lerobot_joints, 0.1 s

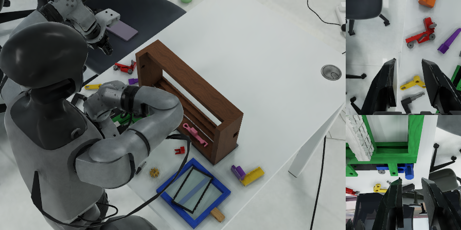R joints -90 -8 87 -10 -66 -44 44, 134 111 66, 7 40 -92, -98 17 0, 24. L joints -58 67 -29 26 -109 80 42, 314 262 92, 29 -2 -96, 8 -100 4, 32. Camera -168 -475 1054, 40 38 -84, 69 -72 0
{"right_j1.pos": -89.5, "right_j2.pos": -8.1, "right_j3.pos": 87.2, "right_j4.pos": -10.1, "right_j5.pos": -66.2, "right_j6.pos": -43.9, "right_j7.pos": 43.7, "right_grip.pos": 30, "left_j1.pos": -58.1, "left_j2.pos": 67.0, "left_j3.pos": -29.1, "left_j4.pos": 26.0, "left_j5.pos": -109.4, "left_j6.pos": 80.3, "left_j7.pos": 41.7, "left_grip.pos": 40}

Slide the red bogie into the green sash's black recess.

{"right_j1.pos": -89.5, "right_j2.pos": -8.1, "right_j3.pos": 87.2, "right_j4.pos": -10.1, "right_j5.pos": -66.2, "right_j6.pos": -43.9, "right_j7.pos": 43.7, "right_grip.pos": 30, "left_j1.pos": -57.1, "left_j2.pos": 49.4, "left_j3.pos": -8.4, "left_j4.pos": 36.7, "left_j5.pos": -112.3, "left_j6.pos": 81.6, "left_j7.pos": 72.9, "left_grip.pos": 40}
